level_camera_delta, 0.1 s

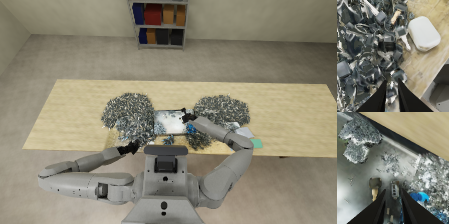R 153 1294 574, -28 84 47, 85 -1 53, 24. L -280 1298 284, 46 80 39, 63 1 -78, 17. Camera 1327, 0 90 44, 100 0 0

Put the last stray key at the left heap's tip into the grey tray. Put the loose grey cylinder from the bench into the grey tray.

R500500500500500500501 L502507501499501499499
